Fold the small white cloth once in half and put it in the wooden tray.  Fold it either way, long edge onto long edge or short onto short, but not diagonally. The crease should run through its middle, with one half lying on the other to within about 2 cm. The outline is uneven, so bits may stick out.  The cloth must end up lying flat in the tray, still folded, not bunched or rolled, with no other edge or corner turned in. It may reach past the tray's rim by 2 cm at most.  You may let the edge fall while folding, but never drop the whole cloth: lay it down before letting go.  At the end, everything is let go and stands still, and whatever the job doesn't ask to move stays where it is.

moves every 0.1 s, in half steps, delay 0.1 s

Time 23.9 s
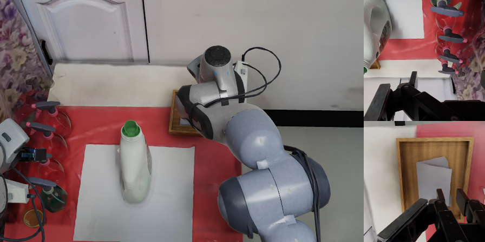C559 R520819454502598521493521402025e540712332 L397761379503588548400502503087e405718229

R499500506
hold
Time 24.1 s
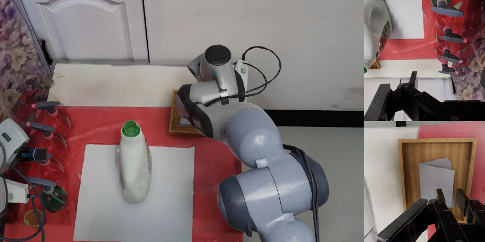C559 R520820455502598521493521403025e540713333 L397761379503588548400502503087e405718229

R498496500
R498496500
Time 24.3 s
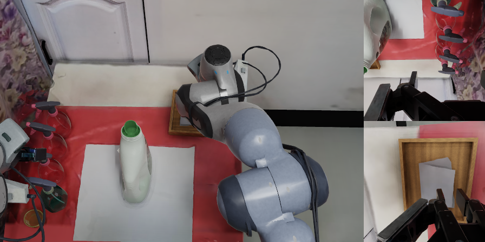C559 R520820455502598521493521403025e540713333 L397761379503588548400502503087e405718229

hold
hold
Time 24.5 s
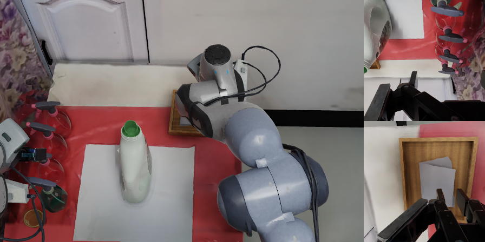C559 R519820455502598521493521403025e540713333 L397761379503588548400502503087e405718229

hold
hold
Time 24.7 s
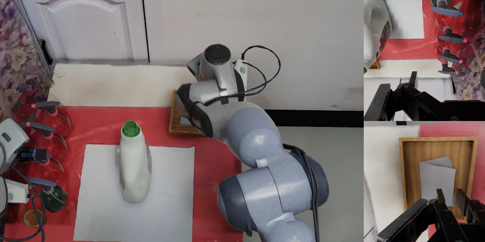C559 R519820456502598521493521403025e540713333 L397761379503588548400502503087e405718229

hold
hold
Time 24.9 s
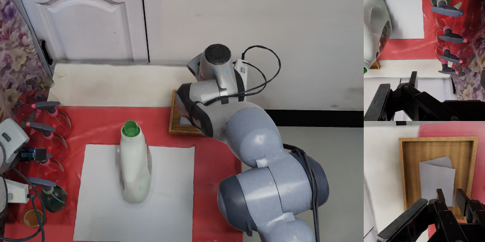C559 R519820455502598521493521402025e540713333 L397761379503588548400502503087e405718229

hold
hold
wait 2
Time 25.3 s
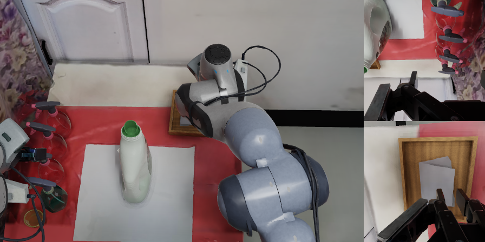C559 R519820455502598521493521402025e540713333 L397761379503588548400502503087e405718229

hold
hold
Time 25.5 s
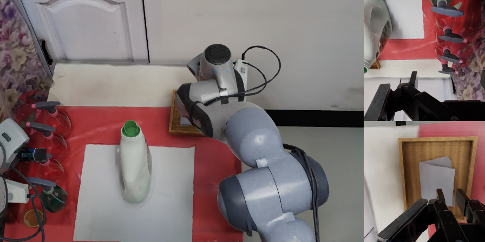C559 R519820455502598521493521402025e540713333 L397761379503588548400502503087e405718229

hold
hold
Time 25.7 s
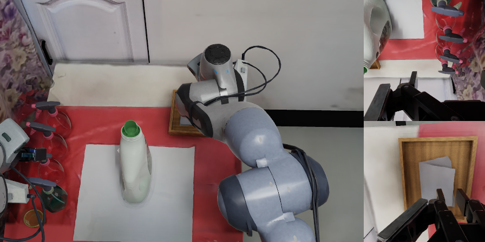C559 R519820455502598521493521402025e540713333 L397761379503588548400502503087e405718229

hold
hold
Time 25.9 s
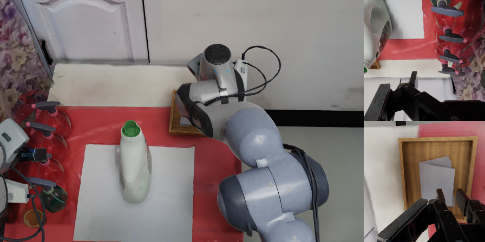C559 R519820455502598521493521402025e540713333 L397761379503588548400502503087e405718229

done
